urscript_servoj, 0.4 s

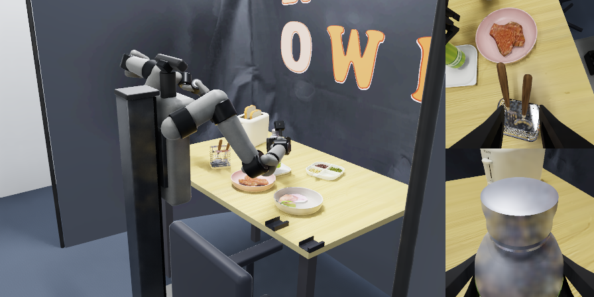R joints -22 25 -33 -95 25 14 -33, 603 50 137, 41 87 -28, 90 -43 -1, 61. L joints -67 89 -70 -107 36 -19 -69, 396 234 248, -2 -67 -74, -98 16 -12, 33. Torso joints 560. Base. Camera -733 -1448 843, 54 77 -34, 82 -57 0
servoj([-0.3926, 0.4342, -0.5742, -1.6510, 0.4297, 0.2481, -0.5830]) # right
rq_move(83) # right
servoj([-1.1649, 1.5562, -1.2251, -1.8733, 0.6244, -0.3357, -1.2012]) # left
rq_move(162) # left
set_torso([0.560])
set_base([0.000, 0.000, 0.0000])

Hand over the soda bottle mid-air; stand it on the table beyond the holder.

servoj([-0.4166, 0.4593, -0.5675, -1.7086, 0.4692, 0.3043, -0.5666]) # right
rq_move(198) # right
rq_move(158) # left
set_base([0.000, 0.000, 0.0001])
